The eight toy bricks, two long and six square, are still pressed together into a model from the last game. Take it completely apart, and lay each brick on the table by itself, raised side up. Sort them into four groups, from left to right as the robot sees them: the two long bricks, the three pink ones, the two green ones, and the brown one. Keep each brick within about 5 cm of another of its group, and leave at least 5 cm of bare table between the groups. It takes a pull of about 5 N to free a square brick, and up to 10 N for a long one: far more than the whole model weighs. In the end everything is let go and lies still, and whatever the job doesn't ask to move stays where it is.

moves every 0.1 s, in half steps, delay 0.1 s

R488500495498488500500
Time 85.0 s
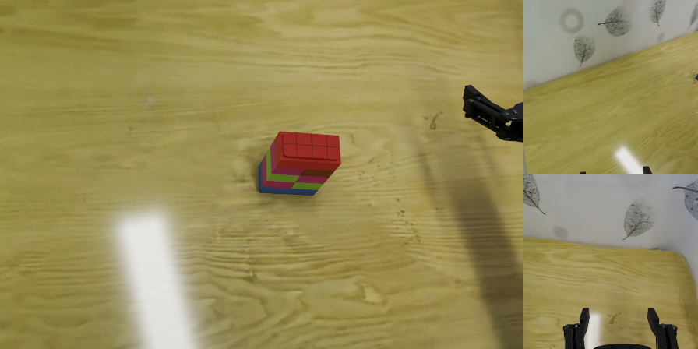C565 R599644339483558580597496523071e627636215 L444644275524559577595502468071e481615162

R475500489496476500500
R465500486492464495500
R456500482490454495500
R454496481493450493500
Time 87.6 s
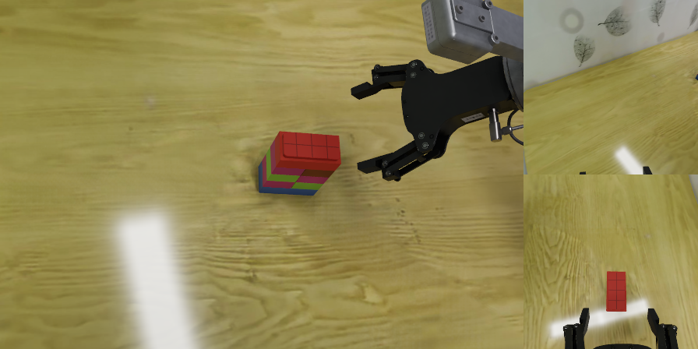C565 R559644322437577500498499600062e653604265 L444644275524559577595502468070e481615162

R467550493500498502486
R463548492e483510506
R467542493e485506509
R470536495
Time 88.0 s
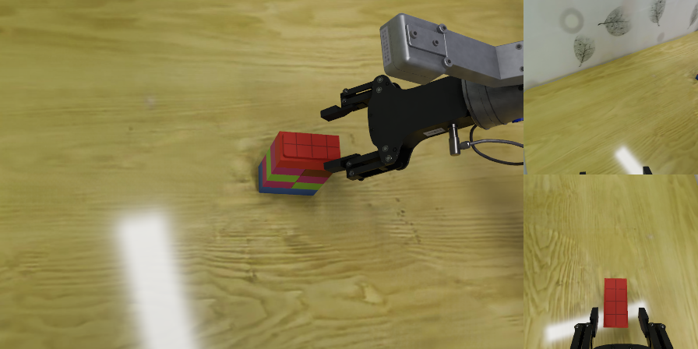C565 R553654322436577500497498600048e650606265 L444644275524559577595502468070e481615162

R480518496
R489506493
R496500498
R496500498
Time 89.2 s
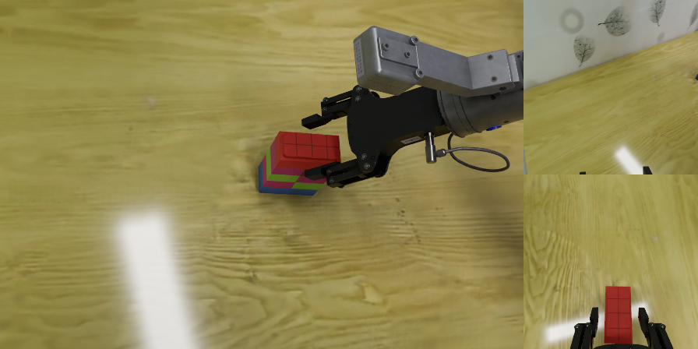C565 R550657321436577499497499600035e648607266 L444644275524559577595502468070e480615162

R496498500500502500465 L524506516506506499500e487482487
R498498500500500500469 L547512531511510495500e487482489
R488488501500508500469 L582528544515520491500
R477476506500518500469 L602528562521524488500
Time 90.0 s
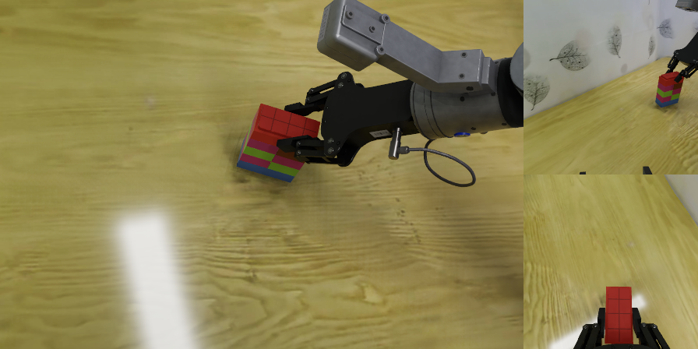C565 R541654326441578521530498595031e640616263 L475651295551535579584502445070e479622171

R431496505498544504490 L613528574522526482500
R429496503497544506490e441520508 L611528573520526482500
R431496503498544504490 L609524573518524482500
R442500516500552496490e430504519 L607524575516522481500e501536593
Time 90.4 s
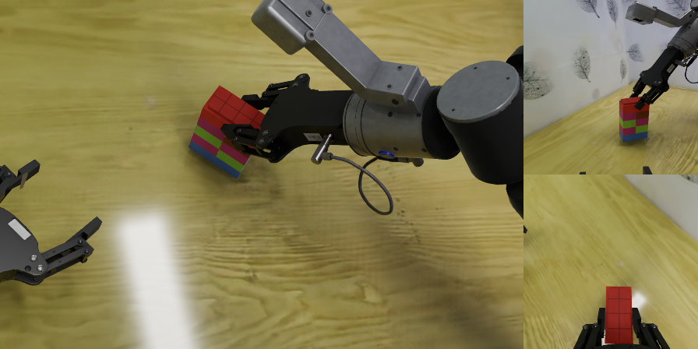C565 R530654327445576534553500585031e627624260 L494656307566518573574501433070e479629183

R448512513500548496490e425514507 L586516565509514487500e499524572
R453524503498540496490e430516499 L563510552503506494500
R468522497496522498490e454510497 L533502527
R483510490 L513500509
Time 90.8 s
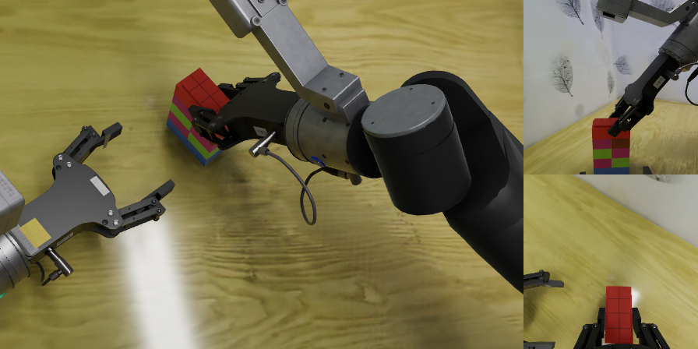C565 R521656330457577547573499569031e618625262 L511659319573509568568500427070e480634196

hold
hold
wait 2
L514506519500510500500
L526510541502518500500
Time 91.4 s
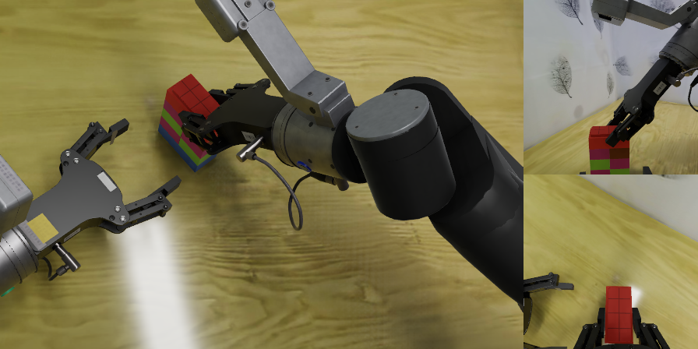C565 R521656330457577547573500568031e617626262 L511660320574509567567499426070e480634199

L526506545502514502500
L524504539500510502500
L520502522e483496530
L515500516e482496514
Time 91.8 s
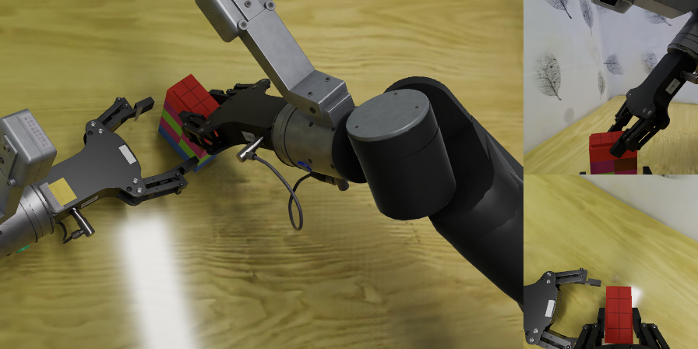C565 R521656330457577546573500568031e617626262 L516661327579509561561500421070e479635209

L508502503
L506500499
L507498495
L507500493
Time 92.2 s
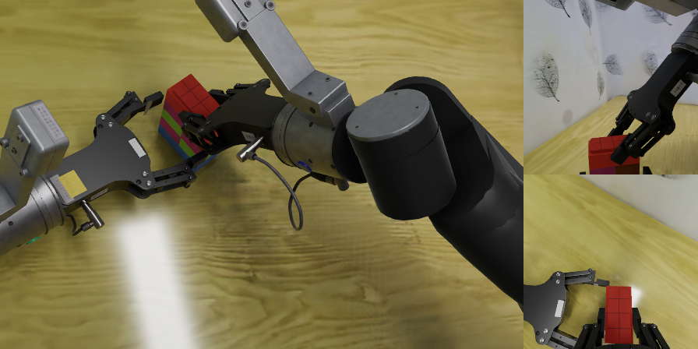C565 R521656330457577546573500568031e617626262 L518661328579509560560500420070e477635210

L508500499500498500500
L510500505
L511500507500494498500e501500494
L509500511500488498500e505502488
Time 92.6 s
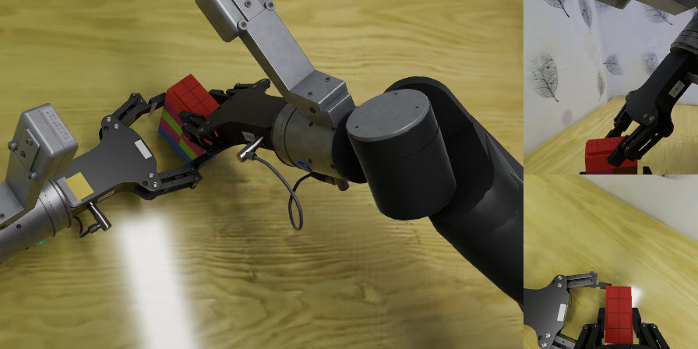C565 R521656330457577546573500568031e617626262 L519661329578509562562500422070e478635210

L509500509500488500500
L511500509500490500500
L508498503
L504500498
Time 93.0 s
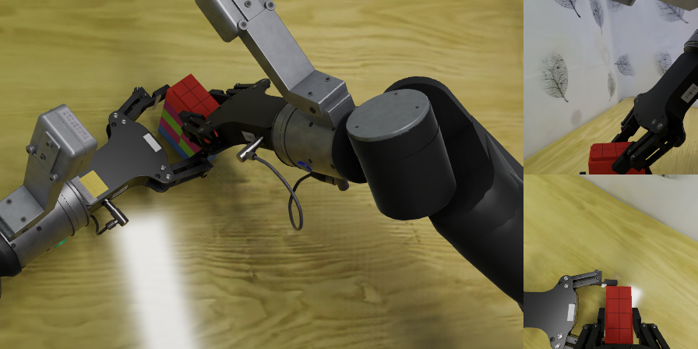C565 R521656330457577546573500568031e617626262 L521661331573508568568500427070e480635208

hold
hold
hold
L500500500500500500460
L500500500500500500460
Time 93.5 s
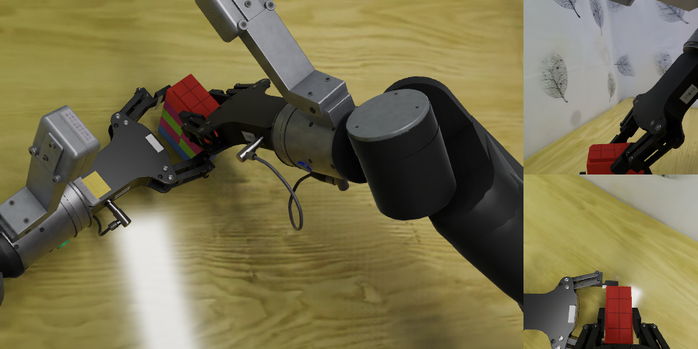C565 R521656330457577547573500568031e617625262 L521661331573508568568500427063e480635208

L500500500500498500460
Re518480522 L500500500500498500460
R500494500e521476528 L500500500500500500460
R500486502
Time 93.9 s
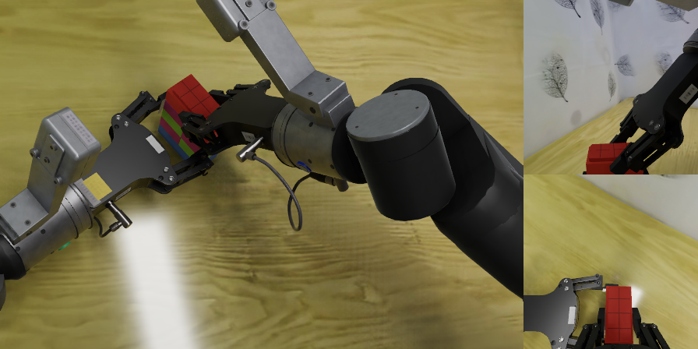C565 R521656330457577546573500568031e618624264 L521661331573508568568500427063e480635207

R500478502
R498472500
R496460500e511472529 L494506499
R494456501e514466538 L494504499
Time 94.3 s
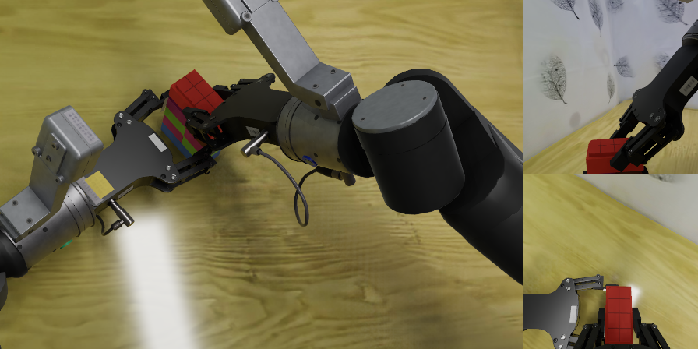C565 R521652329456578546573500569031e619623266 L522661331573508568568500427063e480635208

R509476511
R505494507
R506504501
R506504501
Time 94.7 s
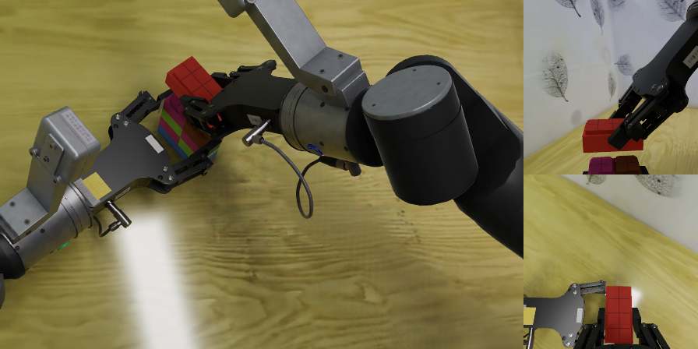C565 R520648330456577546572500569031e620619269 L521661331573509568568500427063e480635207

R506504501
R506504501
R504502502
hold
hold
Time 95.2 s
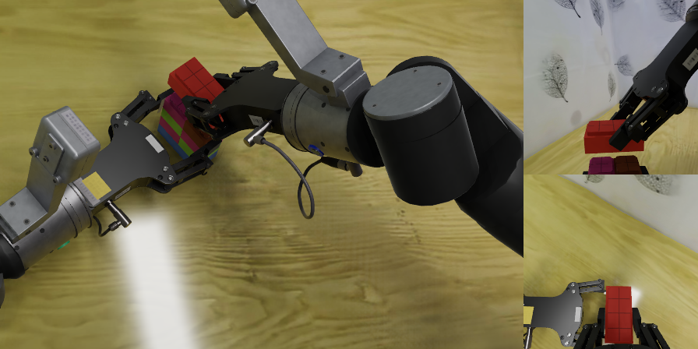C565 R521648330456577546573500569031e620619269 L521661331573509568568500427063e480635207

hold
R518500480 L500500500500500500514
R536500457 L500500500500500500508
R557504427 L500500500500500500506
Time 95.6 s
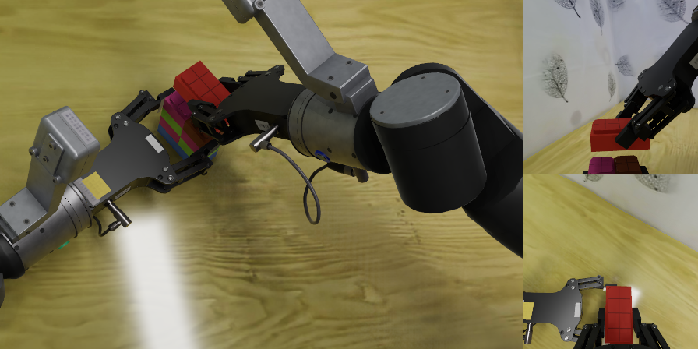C565 R524648326457577547573499568031e625620267 L521661331573508568568500427068e480635207

R573508409500500500490e595498457
R564552418e600486460 L500512500498500504500
R554592441 L500522500493500505500
R534616459 L502528498491500507500
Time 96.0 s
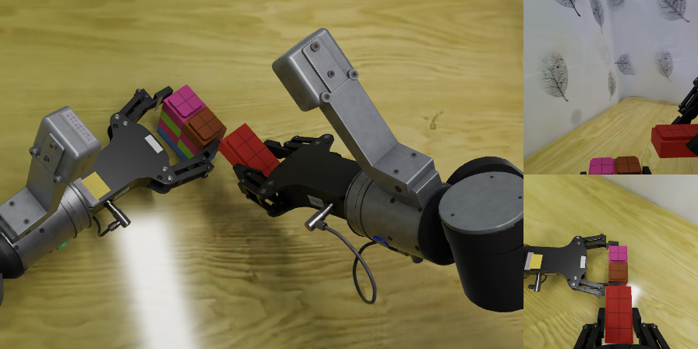C565 R536656312456576548573499568031e639620259 L521663331572511568568500427069e480635207

R518616476 L502528498493500507500
R509594489 L502516498495500506500
R507570493 L502508500
R502536496 L504502500
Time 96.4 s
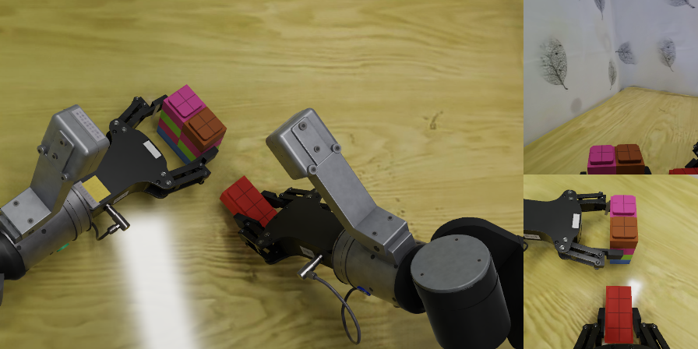C565 R538674309456577547573499568031e644620254 L520666331572516568569500427069e479635207

R502514496 L504504498
L504502500
L504502500
hold
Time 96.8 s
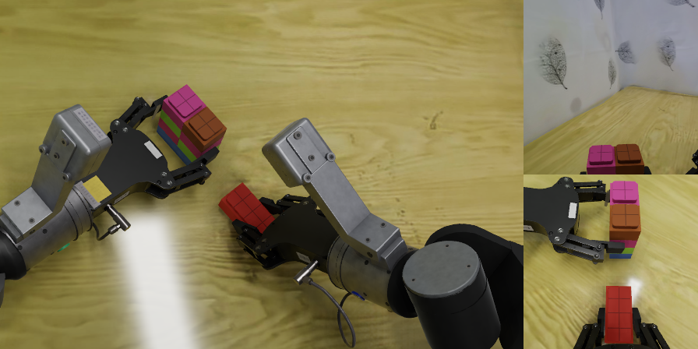C565 R539675309457577547573499568031e644620254 L521666331572516568569500427069e479635207

hold
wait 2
R500494500500500498517 L500500500500500500460
R500490500500500498517 L500500500500500500460
R494464499500500502515 L500500500500500500460
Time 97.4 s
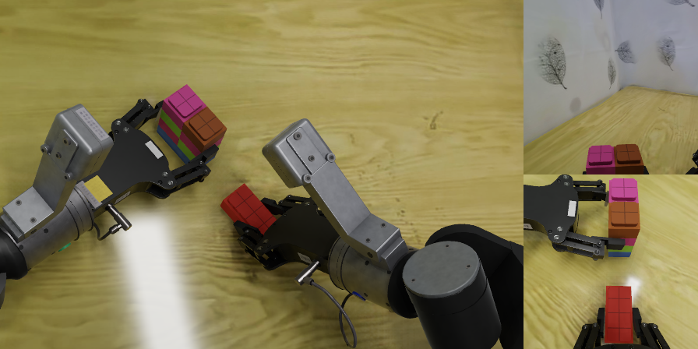C565 R539675309458578547573499568044e644620254 L521666331572516568569500427063e479635207

R494442501 L500500500500500500460
R484412519 L500500500500500500460
R477392534
R454408556
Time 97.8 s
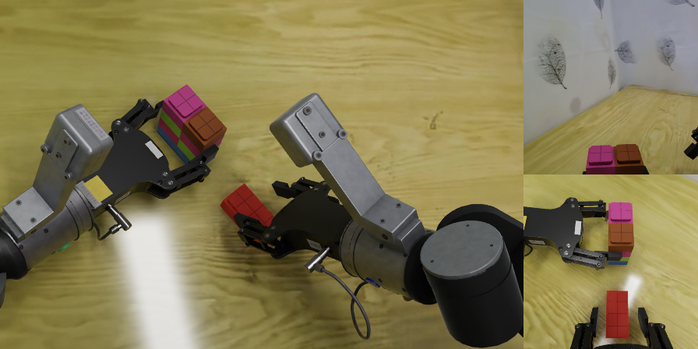C565 R538661311458579546573499568047e640620258 L521666331572516568569500427063e479635207

R441438569
R446488563
R450518555e461476548
R464538537e474476540
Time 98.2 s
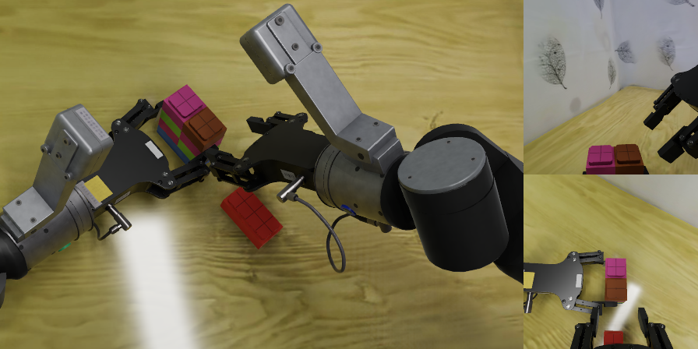C565 R527657323457577547573500568048e631619266 L521666331572516568569500427063e479635207

R475534532
R484520515
R494506503
R496498500
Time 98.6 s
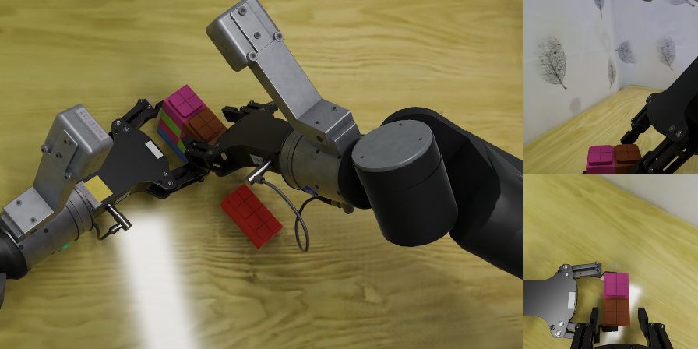C565 R524661327457577547573499568048e628617270 L521666331572516568569500427063e479635207

hold
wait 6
R498500502500500498460
R494500501500500498460
R494500499500500500465
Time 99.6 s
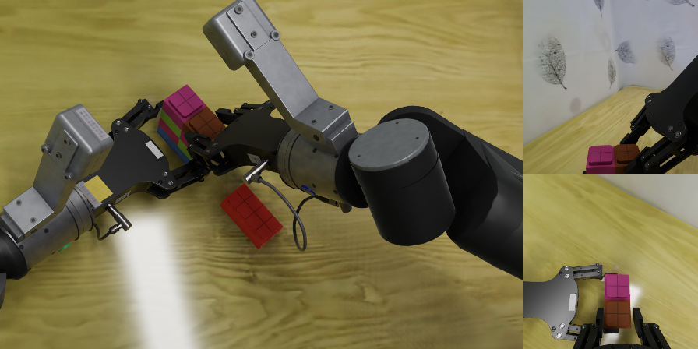C565 R523661327458578547573499568031e627616270 L521666331572516568569500427063e479635207

R498498502502500500469
R498492502502500500469e505488511
R500484500500500500469e505486513
R500476502
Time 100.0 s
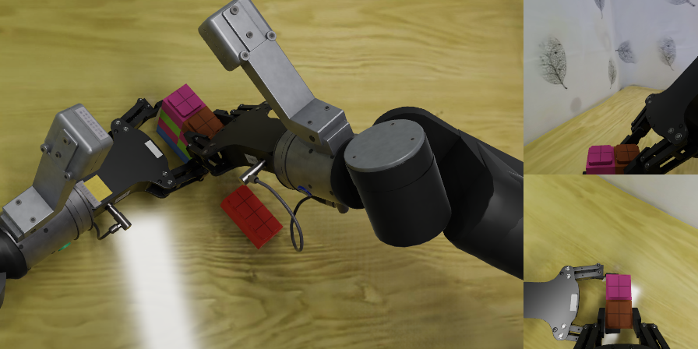C565 R524661327458578547573499568031e627616271 L521666331572516568568500427063e479635207

R498470502
R496460502 L496508500
R494450501 L494512499
R490456503504498504490e503484514 L490516499
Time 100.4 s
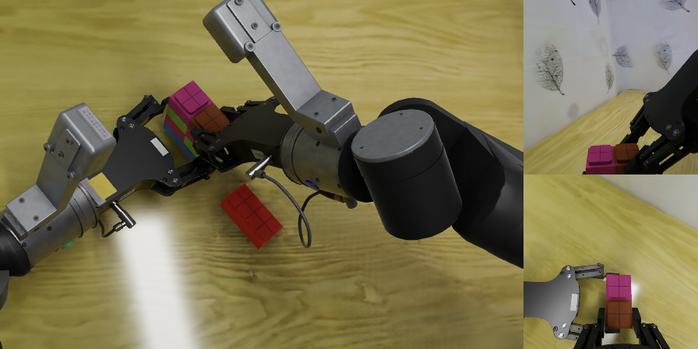C565 R524655327458578547573499568031e627614272 L522666331572516567568501427063e479635208

R496484502e505486511 L496504500
L496500502
hold
hold
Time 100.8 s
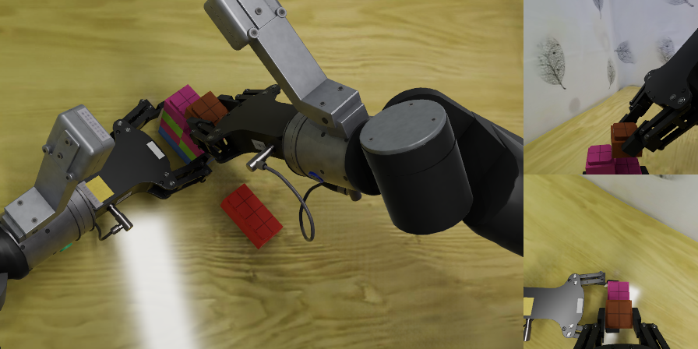C565 R523653327457577547573498568031e628613273 L521666331572516568568500427063e479635207

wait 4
R528498503500506500490
R556498504500512500490
R594502505500520500490
R618506506498524500490
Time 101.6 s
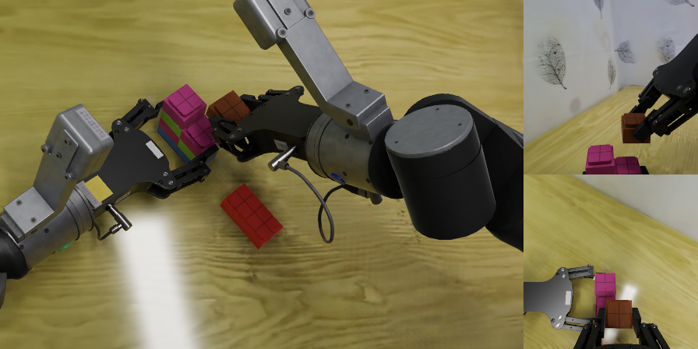C565 R533652328461577551578499562031e635612269 L521666331572516568568500427063e479635207

R632516507498526500490
R634520505500528500490
R634526503500528498490
R634526503500526498490
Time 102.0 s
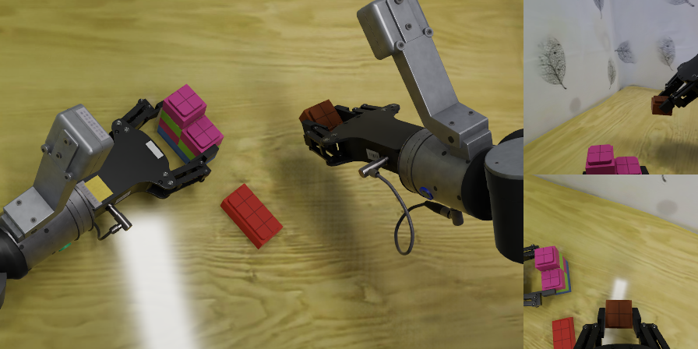C565 R559655329471577557589499546031e651610259 L521666331572516568568500427063e479635207

R634526503498526500490
R636526503498526498490e565470432
R636526503500526498490e557468433
R635528501498528500490
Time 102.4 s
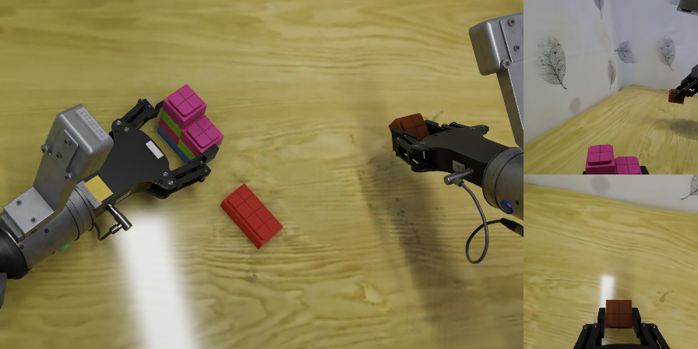C565 R585659331481576562596500529031e665603247 L521666331572516568568500427063e479635207

R637528501498528498490
R636526503498526496490
R608544501498520496490
R578560502498514498490
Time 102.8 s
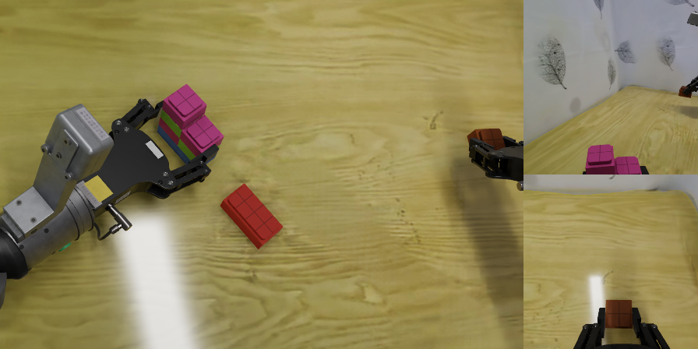C565 R610665333493576564599499512031e673596239 L521666331572516568568500427063e479635207

R537564496498508500490
R517558496
R499536494
R498516496
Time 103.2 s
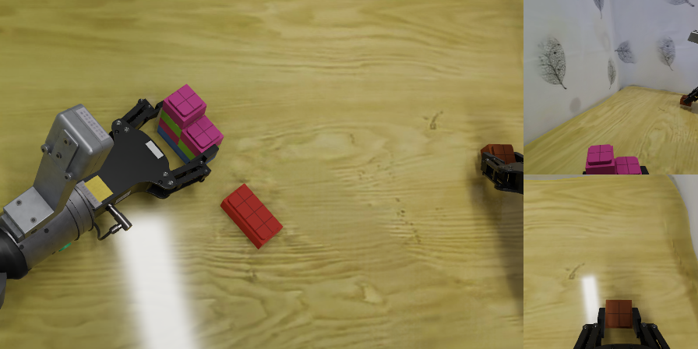C565 R615675332495577564600499508031e673596237 L521666331572516568568500427063e479635207

Re496510496
hold
R500504498
hold
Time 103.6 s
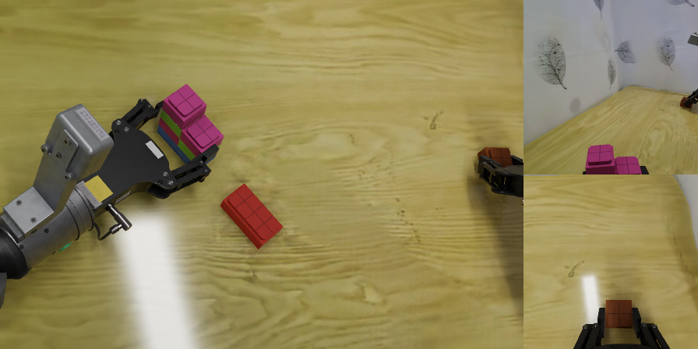C565 R615675332495577564600499508031e673597237 L521666331572516568568500427063e479635207

hold
hold
hold
hold
hold
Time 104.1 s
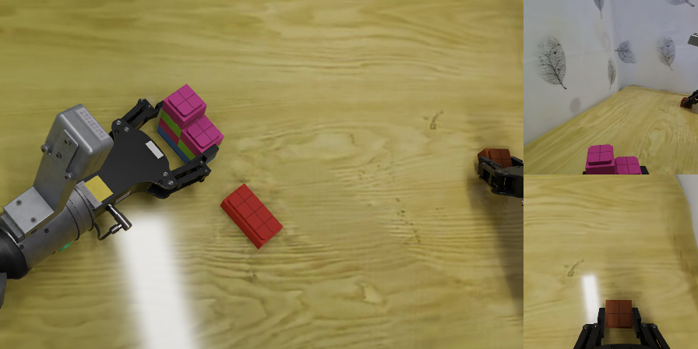C565 R615675332495577564600499508031e673597236 L521666331572516568568500427063e479635207

R500494500500500500517
R500488500500500500517
R498464500500498500515
R498440502
R452436499502490498500
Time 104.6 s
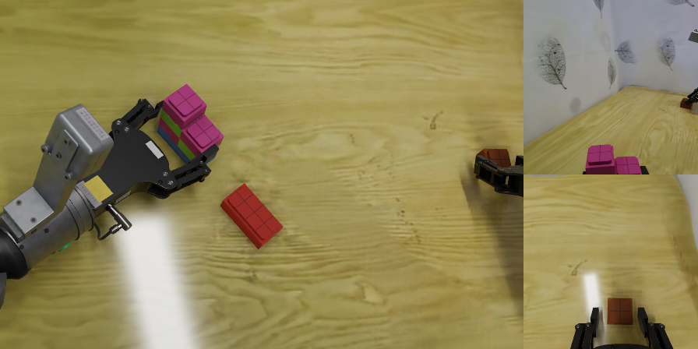C565 R614670331495578563600500509047e672597237 L521666331572516568568500427063e479635207

R406446493502480498500
R369460487502472502500
R364468489502470502500
R360472488500470504500
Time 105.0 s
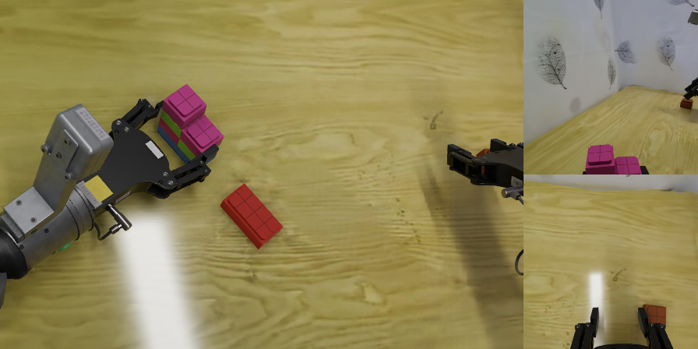C565 R593662329486578561597498526047e668602242 L521666331572516568568500427063e479635207

R360472488502472504500e436568540
R360470488502472502500e426566541
R359474484500472504500
R361472486500470502500
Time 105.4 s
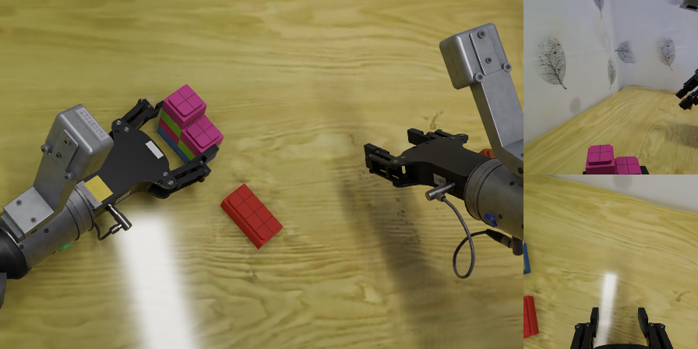C565 R566657326473578557589499545047e654613251 L521666331572516568568500427063e479635207

R365472487502470502500
R362470488502472502500
R365474487500472500500
R373484503500476502500
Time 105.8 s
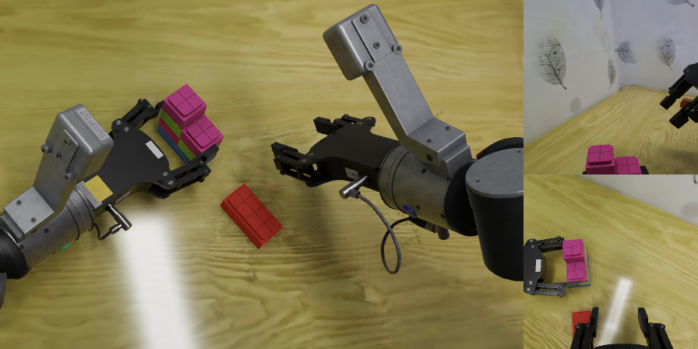C565 R539653322462578550578499562047e639617262 L521666331572516568568500427063e479635207

R385498521502482502500e425478565
R420520540502492500500e442472555
R445532551
R466540543
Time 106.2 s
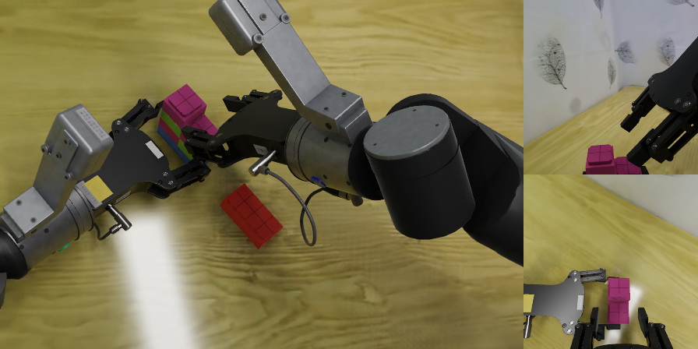C565 R521656329457577547573499568047e626615271 L521666331572516568568500427063e479635207

R473538529
R486522515
R496506504
hold
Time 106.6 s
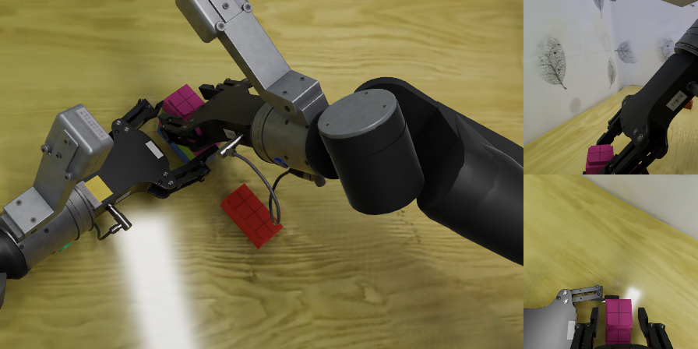C565 R518661332457577547573499568047e621615274 L521666331572516568568500427063e479635207

hold
hold
R500498502500500500460
R498498504500500500460
R498500502500500500465
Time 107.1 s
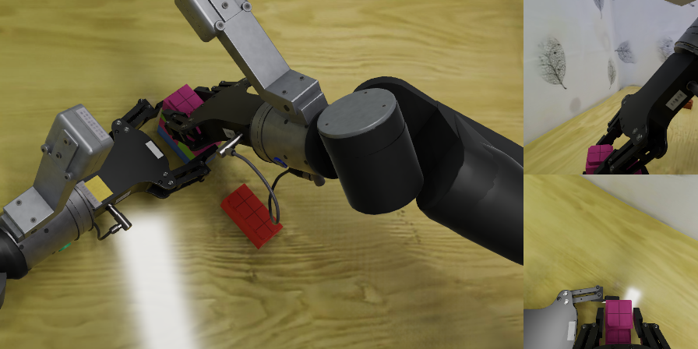C565 R518661333457577547573499568031e621614274 L521666331572516568569500427063e479635207

R500500502500500500469
R500492502500500500469
R500486500500500500469e505486511
R500478502e505484513
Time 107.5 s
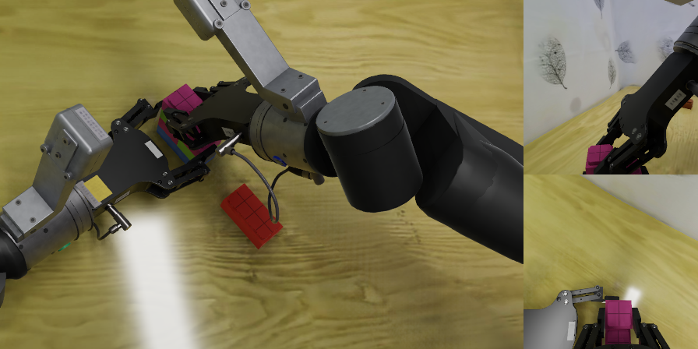C565 R518661333458578547574499568031e621614274 L521666331572516568568500427063e479635207

R498470502
R498460502 L500504500
R500460502
R500474502
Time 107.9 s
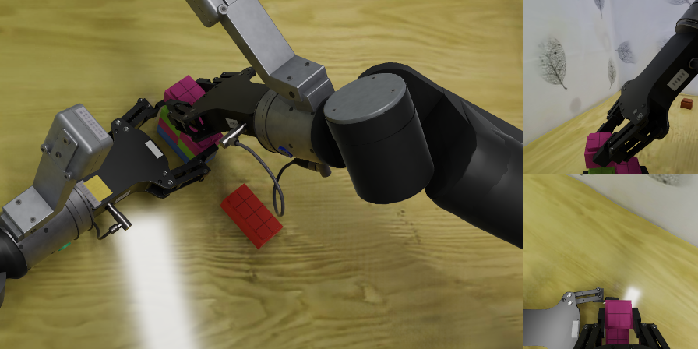C565 R518655333458578547574499568031e621612276 L521666331572516568569500427063e479635207

R498488500e503490506
Re503492506
hold
hold
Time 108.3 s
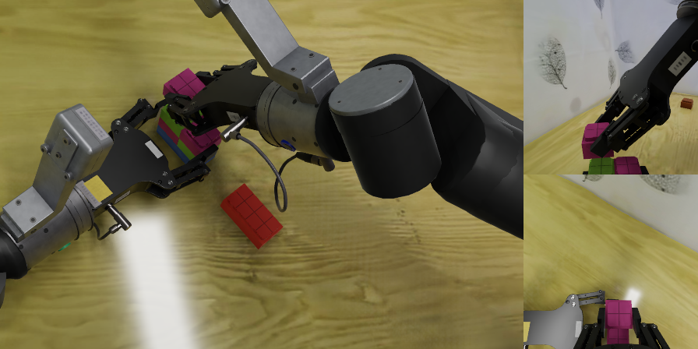C565 R517653333457577547573499568031e622611277 L521666331572516568569500427063e479635207

hold
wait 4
R526500505500510500490 L500500500500500500514
R554500507500520500490 L498500500500500500508
R587508511500534500490 L500500500500500500506
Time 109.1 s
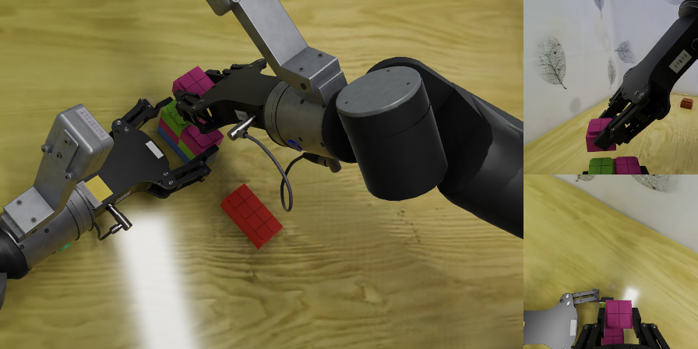C565 R523653334461577550578499562031e625612275 L521666331572516568569500427068e479635207

R611514513500544500490
R620530510498546500490 L498510500498500502500
R618542510498546500490 L498520500495500506500
R616552509498546500490 L498528500493500507500
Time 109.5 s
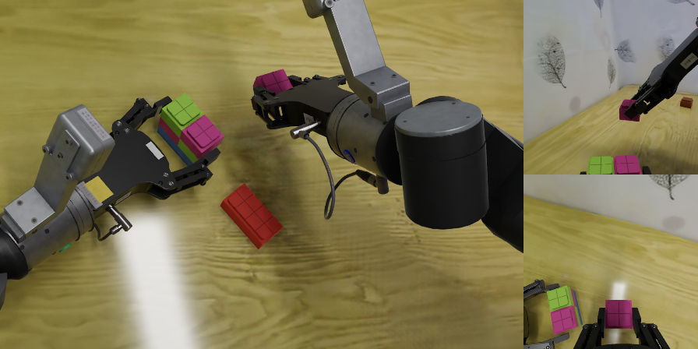C565 R543656337477577560593498537031e632617268 L521668331572518567568500427069e479635207

R616554509498544500490e530530445 L498526502493500507500
R584564506498532500490e517528451 L498514502
R552572499498520502490 L498504502
R524568496498508500490
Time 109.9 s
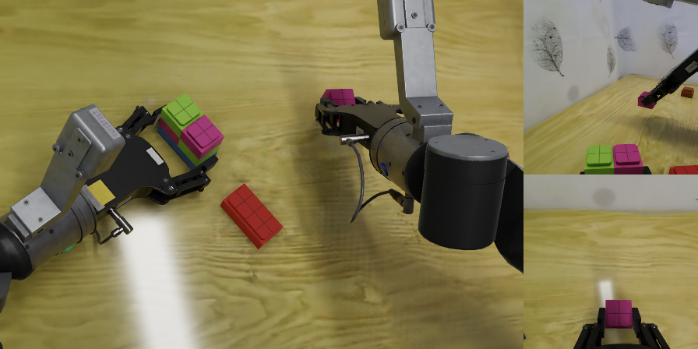C565 R563668340494576564599500510031e637621259 L521671331571523567568500427069e479635208

R512560497
R502534496
R498512496
R496502500
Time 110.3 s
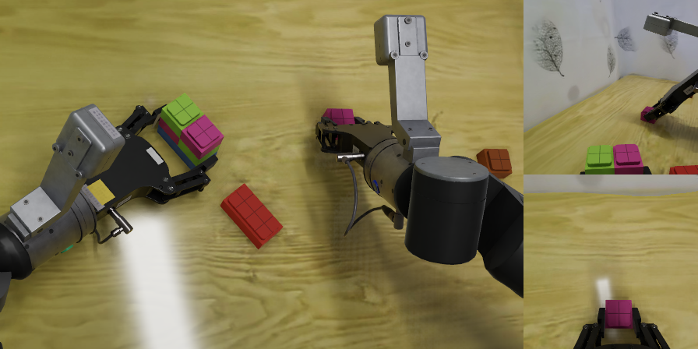C565 R565675340495577564600499509031e638622257 L521671331571523567568500427069e479635208

hold
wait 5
R500494500500500500517 L500500500500500500460
R500490500500500500517 L500500500500500500460
R498466500500500500515 L500500500500500500460
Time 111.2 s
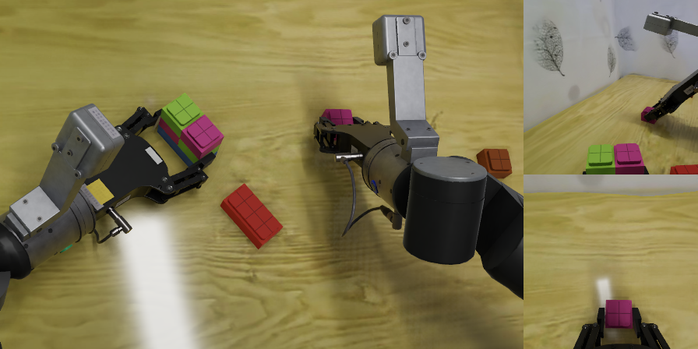C565 R564675340495577564600499509044e638622257 L521672331571523567568500427063e479635208

R500444500 L500500500500500500460
R468434483502482502500 L500500500500500500460
R440440460502464502500
R423454444502452500500e506496501
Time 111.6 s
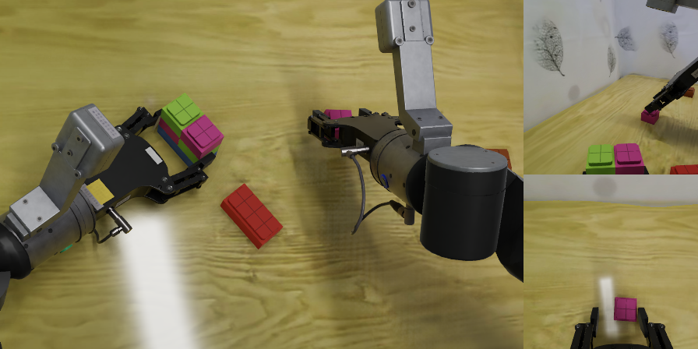C565 R560666336489577562598499518047e638621258 L521672331571523567568500427063e479635208

R418464438500448500500e502498502
R414470433500448500500
R412468435502448500500
R413482465502458500500
